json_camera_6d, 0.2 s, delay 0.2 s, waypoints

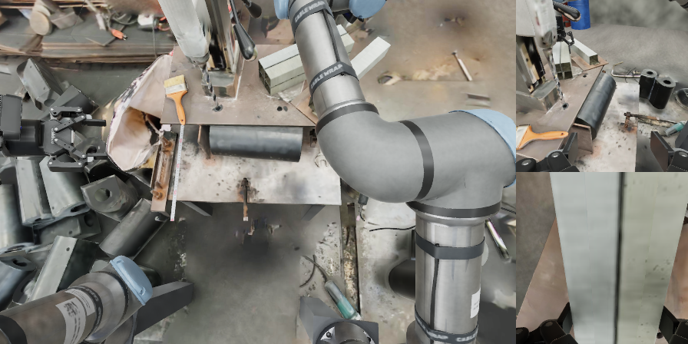R 142 -358 811, -22 42 88, 43 85 -30, 87. L -344 -74 596, 87 -4 50, 22 93 -30, 82. Camera 893, -5 -31 -95
{"right": {"position": [0.142, -0.358, 0.811], "rotation": [0.874, -0.317, 0.368, 0.435, 0.849, -0.300], "gripper": 0.087}, "left": {"position": [-0.344, -0.074, 0.596], "rotation": [0.449, -0.372, -0.812, 0.219, 0.927, -0.304], "gripper": 0.082}}

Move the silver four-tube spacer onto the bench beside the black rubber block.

{"right": {"position": [0.143, -0.356, 0.817], "rotation": [0.875, -0.321, 0.363, 0.436, 0.847, -0.303], "gripper": 0.088}, "left": {"position": [-0.345, -0.075, 0.596], "rotation": [0.453, -0.378, -0.808, 0.218, 0.925, -0.310], "gripper": 0.082}}
